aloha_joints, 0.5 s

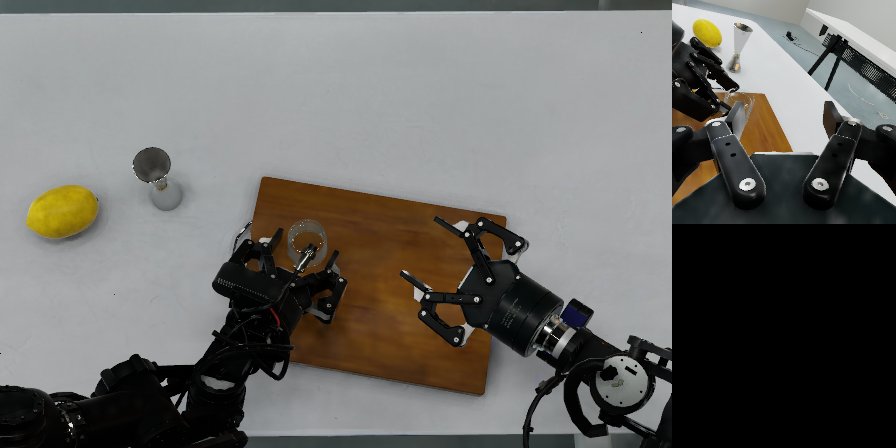R joints 37 -35 3 80 33 29 12, 402 -92 170, 62 76 -22, 77 -52 37, 70. L joints -40 7 1 -66 107 14 35, 437 44 60, 78 -33 -53, -39 -92 0, 73. Camera 87 7 1209, 31 0 -95, 0 -100 0
[-0.695, 0.114, 0.017, -1.147, 1.867, 0.253, 0.605, 0.84, 0.644, -0.615, 0.058, 1.388, 0.583, 0.505, 0.201, 0.80]

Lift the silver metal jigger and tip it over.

[-0.495, 0.325, -0.166, -1.527, 2.075, 0.140, 0.773, 0.77, 0.736, -0.622, 0.008, 1.445, 0.075, 0.256, 0.436, 0.80]
